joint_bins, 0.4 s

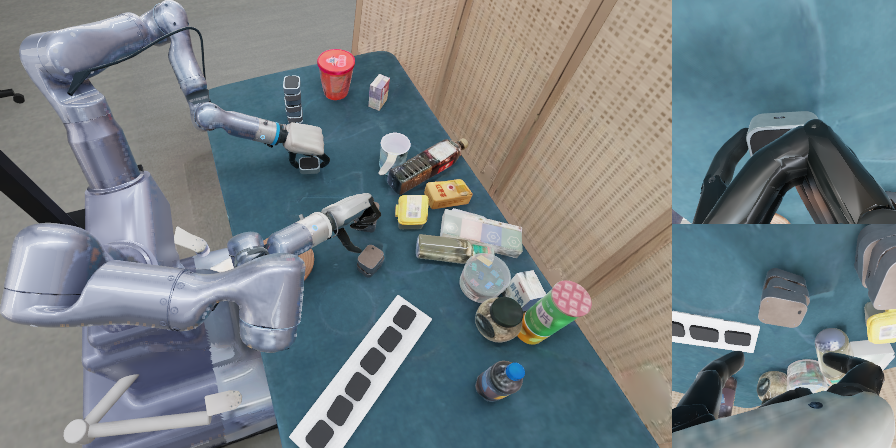R joints 67 -81 13 -108 -24 62 -96, 456 -96 141, 37 -33 -87, 66 75 1, 69, tips 7 84 131, -2 141 145, -13 80 91, -31 83 85, -46 81 73. L joints -43 -84 -16 -102 28 59 59, 415 216 47, -4 -14 -99, 95 -30 0, 58, tips 14 89 124, 31 137 139, 33 73 86, 42 80 64, 58 79 56. Camera 252 -503 907, 17 50 -85, 95 -32 0

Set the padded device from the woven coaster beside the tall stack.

149 103 134 161 145 123 125 167 128 128 128 128 128 128 128 128 128 128 128 128 128 128 128 125 129 118 155 102 124 121 64 128 128 128 128 128 128 128 128 128 128 128 128 128 128 128
